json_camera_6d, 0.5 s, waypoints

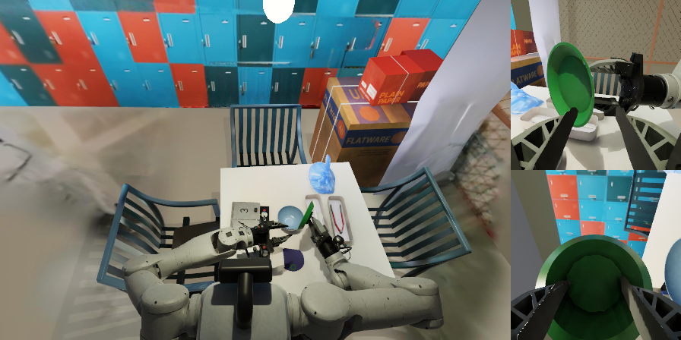R 243 219 1124, -43 -78 46, -3 52 85, 61. L 134 251 1075, 94 -10 32, 28 73 -63, 46. Camera 1219, 2 -62 -78
{"right": {"position": [0.243, 0.219, 1.124], "rotation": [0.904, -0.350, 0.246, -0.032, 0.519, 0.854], "gripper": 0.061}, "left": {"position": [0.134, 0.251, 1.075], "rotation": [0.168, -0.681, -0.713, 0.283, 0.726, -0.627], "gripper": 0.046}}

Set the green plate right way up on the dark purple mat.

{"right": {"position": [0.241, 0.220, 1.124], "rotation": [0.903, -0.347, 0.254, -0.043, 0.516, 0.855], "gripper": 0.020}, "left": {"position": [0.143, 0.249, 1.077], "rotation": [0.164, -0.679, -0.716, 0.281, 0.727, -0.626], "gripper": 0.042}}
